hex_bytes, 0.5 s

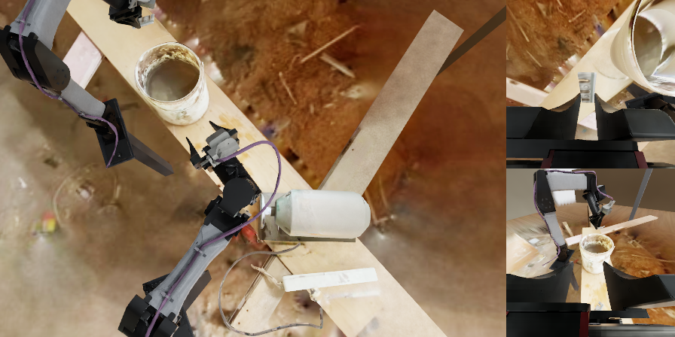R -119 683 213, -60 -6 80, 80 2 60, 62. L -332 808 593, 50 86 3, -8 8 -99, 27. Camera 1006, 0 98 19, 100 0 0

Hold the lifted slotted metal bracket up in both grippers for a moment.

8008008008008008004845937A39D97E167A774FFF
